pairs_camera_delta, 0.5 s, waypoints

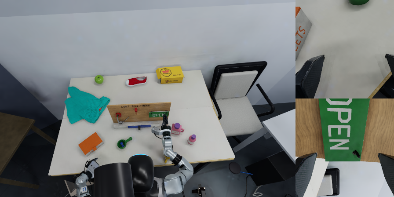R 110 135 1109, -6 -79 61, -1 -61 -79, 80. L -304 424 1087, 46 -30 84, 79 57 -23, 80. Camera 1177, -1 -55 -84

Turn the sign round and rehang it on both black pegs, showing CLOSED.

R: position x=+0 y=-25 z=+27 rotation rx=-1.5 ry=+0.7 rz=+0.8
